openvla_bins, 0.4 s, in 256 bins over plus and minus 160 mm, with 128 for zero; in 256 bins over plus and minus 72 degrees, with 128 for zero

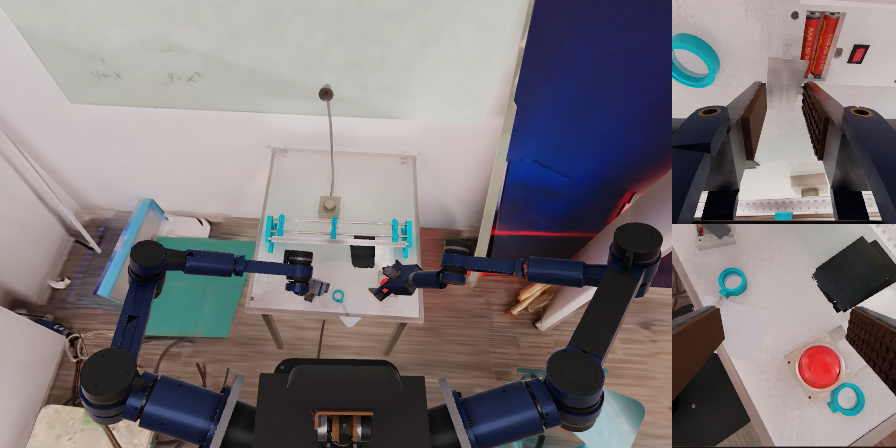R 131 178 1295, -48 13 87, 56 -72 42, 75. L -60 200 1366, 11 12 99, -95 -28 14, 25. Camera 1334, 1 -50 -87

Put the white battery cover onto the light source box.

128 128 128 128 128 128 254 125 133 126 131 126 121 75
